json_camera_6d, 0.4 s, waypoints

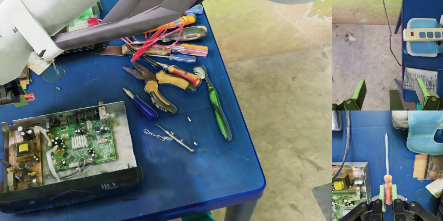R -293 -27 791, 1 52 86, -23 -83 51, 14. L -682 -68 419, -10 8 99, 96 -25 12, 87. Camera 709, -1 -53 -85
{"right": {"position": [-0.293, -0.027, 0.791], "rotation": [-0.974, 0.198, -0.111, -0.227, -0.832, 0.506], "gripper": 0.014}, "left": {"position": [-0.682, -0.068, 0.419], "rotation": [-0.261, -0.964, 0.056, 0.960, -0.253, 0.115], "gripper": 0.087}}

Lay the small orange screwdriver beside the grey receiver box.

{"right": {"position": [-0.300, -0.012, 0.810], "rotation": [-0.961, 0.239, -0.136, -0.275, -0.814, 0.512], "gripper": 0.000}, "left": {"position": [-0.682, -0.068, 0.419], "rotation": [-0.261, -0.964, 0.056, 0.960, -0.253, 0.115], "gripper": 0.087}}
